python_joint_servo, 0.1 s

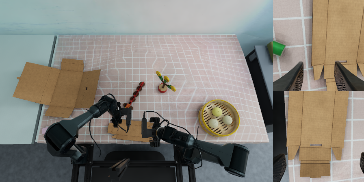R joints 64 67 -32 -6 41 -22, 111 -101 87, 19 26 -95, 98 -1 19, 99. L joints -40 94 -55 -16 55 63, 186 79 61, -16 -15 -98, -99 8 15, 41. Camera 6 -21 1016, 35 0 -94, 0 -100 0
right.servo_j([1.119, 1.163, -0.554, -0.099, 0.710, -0.388])
right.gripper.move(0.099)
left.servo_j([-0.704, 1.645, -0.963, -0.274, 0.961, 1.094])
left.gripper.move(0.041)

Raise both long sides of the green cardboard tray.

right.servo_j([1.119, 1.164, -0.555, -0.099, 0.712, -0.388])
left.servo_j([-0.713, 1.654, -0.969, -0.281, 0.975, 1.094])
left.gripper.move(0.040)
